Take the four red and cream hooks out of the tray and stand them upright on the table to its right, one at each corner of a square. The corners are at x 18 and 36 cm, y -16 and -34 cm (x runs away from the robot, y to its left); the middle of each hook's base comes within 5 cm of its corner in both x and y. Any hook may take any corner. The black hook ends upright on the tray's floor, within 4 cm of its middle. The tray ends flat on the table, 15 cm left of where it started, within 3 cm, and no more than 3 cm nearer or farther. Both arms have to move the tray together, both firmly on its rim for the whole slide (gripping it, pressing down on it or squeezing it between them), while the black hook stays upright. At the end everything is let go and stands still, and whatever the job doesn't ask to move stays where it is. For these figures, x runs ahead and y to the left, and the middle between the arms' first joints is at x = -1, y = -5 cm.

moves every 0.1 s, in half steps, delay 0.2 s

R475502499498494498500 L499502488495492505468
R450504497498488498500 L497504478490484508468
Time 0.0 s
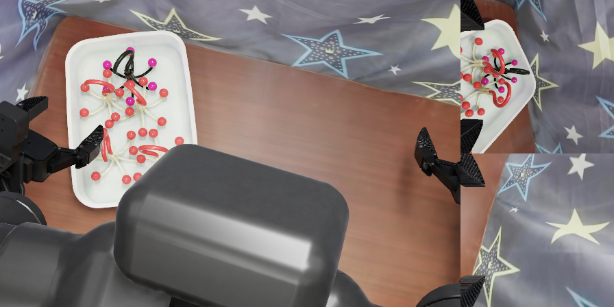C577 R597739318495554584600498506106e565693188 L433744324539558571589498454105e409673200

R413506495495478497491e532478477 L504502470490482508460e490470484
R388508492495470495491e544474478 L502502471490482508460e479468488
R369510492493464495486 L505504476491492504469
R365512491493464495490 L507500492498498500481
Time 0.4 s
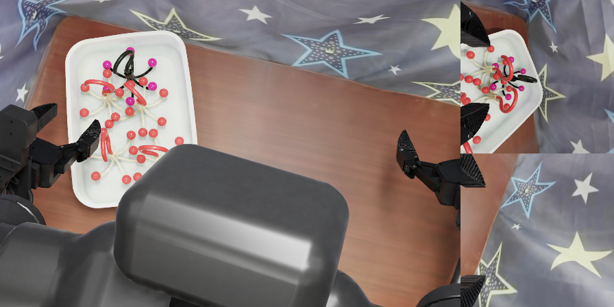C577 R582740317486557581598496520101e569690186 L432745320525565571594501466061e409670198

R363508492493464495487 L502500500500500500491e467484509
R361508492493466497491 Le460480513
R361504494493466497488 L499504494
R361506494493464495491 L499504494
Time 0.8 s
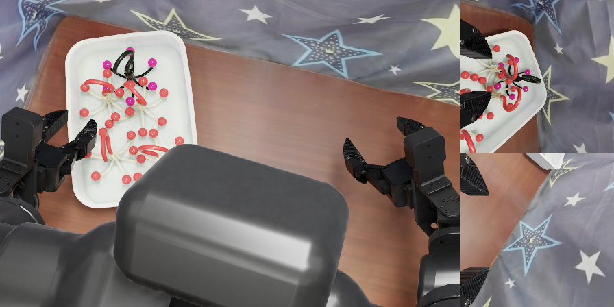C577 R555743315469562572590494544086e576689188 L432744319524566571594501467042e406667198

R362502496495464495488
R361502494495464497491 Le466484514
R361502494495464497488 Le465484516
R366506495495464495491
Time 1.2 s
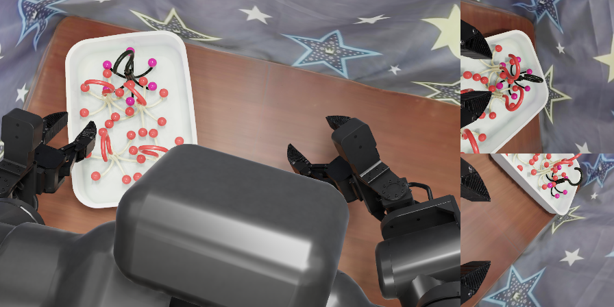C577 R528745314455567559576494564073e580693199 L432744319524566571594501467042e404666198

R363506494495464495488
R364504496495464497491
R361502494495464497488
R366504497495464495491 Le480490511
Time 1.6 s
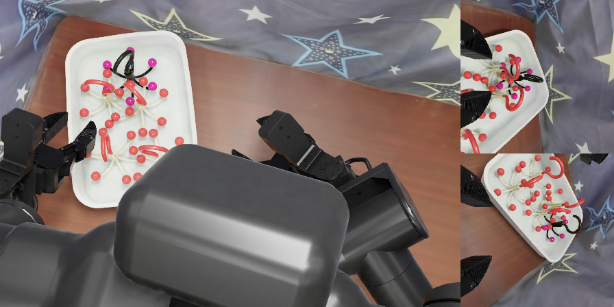C577 R501747312445571543558496582060e578699217 L432745318525566571594501467042e401665200

R370504494495466495488 Le480490511
R381506498495468495492
R405504497497474497492
R431502501499482496495
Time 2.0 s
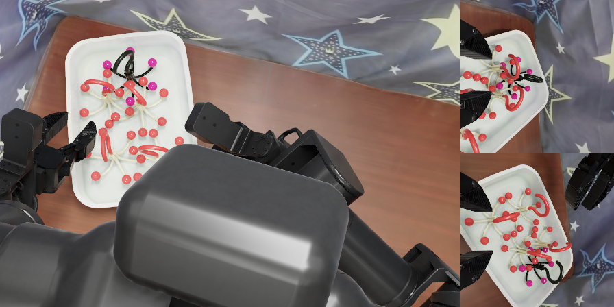C577 R475748310439575525536499593048e570702237 L432745318525566571594501467042e399664201

R465504500499490496500
R488500501
hold
hold
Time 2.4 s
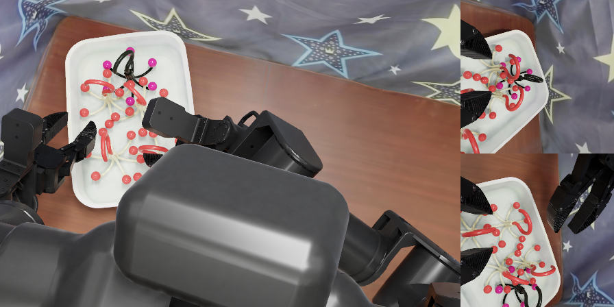C577 R466749310438576520529499596043e564702246 L432745318524566571594501467042e398663201

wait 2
R494520501
R491538504
R488554501
R486558501
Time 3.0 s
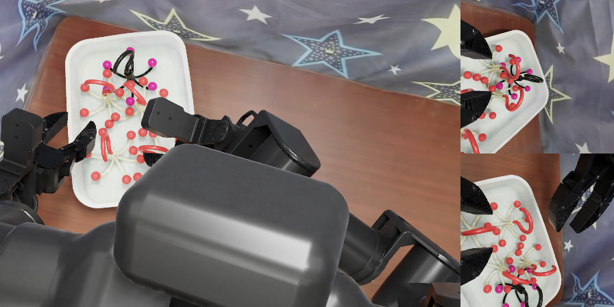C577 R466752311438576520528498596043e563702245 L432745318524566571594501467042e398663201

R490550500
R492540502
R494520501498502502460e505496511
R498508500498502502460e511496514
